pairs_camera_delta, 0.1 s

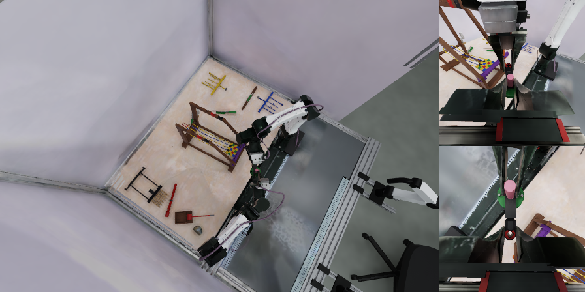R 189 72 1165, 8 87 48, -99 11 -2, 25. L 197 135 1109, 0 -96 28, 100 -1 -1, 15. Camera 1298, 1 -28 -96

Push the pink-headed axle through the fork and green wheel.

R: position x=+0 y=+0 z=+0 rotation rx=+0.1 ry=+0.0 rz=+0.0 grip=-25 | L: position x=+0 y=+0 z=+0 rotation rx=-0.5 ry=+0.0 rz=+0.0 grip=+20
